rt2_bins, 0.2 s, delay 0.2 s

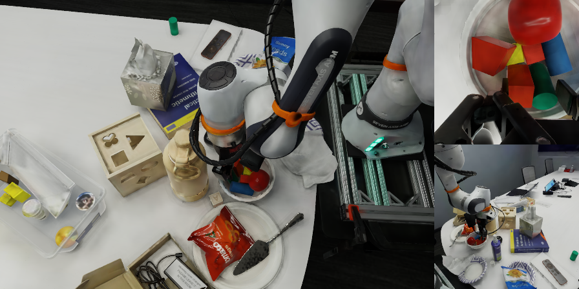R 373 140 57, -13 10 -99, 43 90 3, 58. Camera 398 478 848, 2 -45 -89, -100 -5 0

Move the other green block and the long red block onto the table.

0 128 128 128 128 128 128 89
